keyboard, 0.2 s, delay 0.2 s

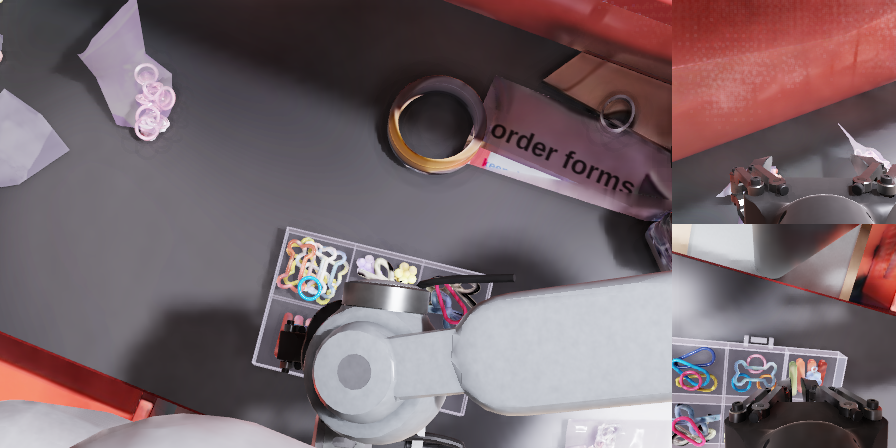R -15 1019 96, -12 98 15, -99 -14 9, 14. L -369 848 340, 55 59 59, 71 5 -70, 89. Camera 1052, 0 98 20, 100 0 0

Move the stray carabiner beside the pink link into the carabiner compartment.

R> d3 r4 i1 q5 l1
